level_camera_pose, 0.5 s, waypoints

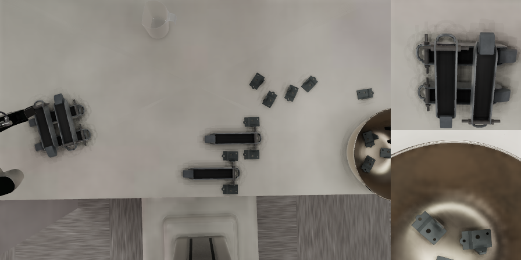R 491 662 8, -5 99 11, -26 -12 96, 30. L -392 605 53, -8 94 34, -96 2 -28, 44. Camera 720, 0 100 3, 100 0 0
R623666252495599511474488596030 L402651263492594534404502472044

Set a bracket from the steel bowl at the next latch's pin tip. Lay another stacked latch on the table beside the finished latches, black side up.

R619673251495600508470491595031 L408667248494594533404503473045
